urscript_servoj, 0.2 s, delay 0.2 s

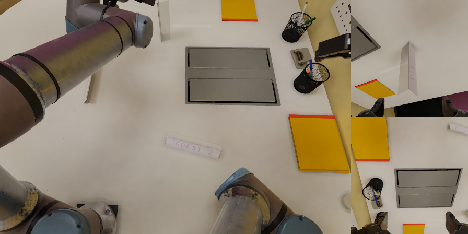R joints 46 -126 111 -94 -70 -40, 374 -332 412, 46 3 -89, 0 100 4, 88. L joints 71 -70 98 -160 -97 8, 738 139 275, 61 -34 -71, 48 88 0, 88. Camera 76 2 765, 39 2 -92, 2 -100 -1
servoj([0.7962, -2.2056, 1.9435, -1.6349, -1.2212, -0.6963]) # right
rq_move(0) # right
servoj([1.2473, -1.2298, 1.7023, -2.7998, -1.6970, 0.1430]) # left
rq_move(0) # left

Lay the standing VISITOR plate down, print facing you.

servoj([1.2415, -1.1654, 1.6657, -2.8411, -1.6951, 0.1504]) # left
